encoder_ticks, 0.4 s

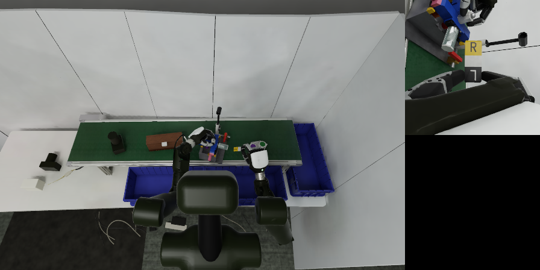R joints 9 -23 14 -11 -62 -1 -37, 377 -189 198, 77 50 -40, 46 2 89, 23, tips -5 125 170, -7 167 176, -15 118 112, -34 121 109, -54 124 107. L joints -23 -9 2 6 51 10 -45, 460 -35 133, -20 -82 -53, 97 -23 -1, 22, tips 6 131 166, 8 174 170, 20 125 109, 38 127 108, 58 129 106. Camera -161 9 1270, 51 2 -86, -1 -100 -2
2154,1788,2208,1923,1341,2034,1626,23,-5,125,170,-7,167,176,-15,118,112,-34,121,109,-54,124,107,1786,1950,2072,2114,2633,2160,1531,22,6,131,166,8,174,170,20,125,109,38,127,108,58,129,106

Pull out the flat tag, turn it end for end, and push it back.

2154,1788,2208,1923,1341,2034,1626,0,-5,125,170,-7,167,176,-15,118,112,-34,121,109,-54,124,107,1794,1951,2073,2135,2627,2141,1548,0,6,130,166,8,174,170,20,125,109,38,127,108,58,129,106
